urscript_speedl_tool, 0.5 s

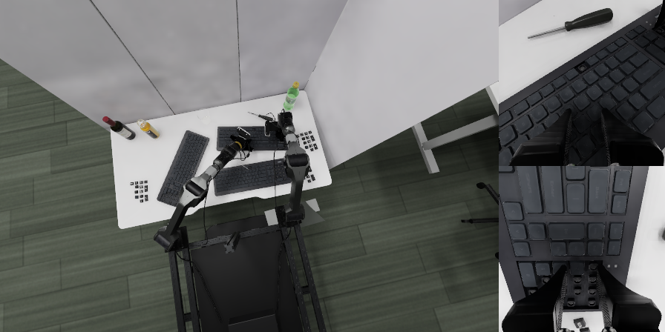R 168 1200 441, 0 100 -1, 0 1 100, 30. L -16 1205 412, 38 75 55, 82 0 -57, 31. Camera 1230, 0 98 21, 100 0 0

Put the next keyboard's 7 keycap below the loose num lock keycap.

speedl(in_tool([0.000, -0.001, 0.000, 0.01, 0.01, 0.01]), a=5) # right
rq_move(205) # right
speedl(in_tool([0.001, 0.000, -0.001, 0.00, 0.00, 0.00]), a=5) # left
rq_move(174) # left
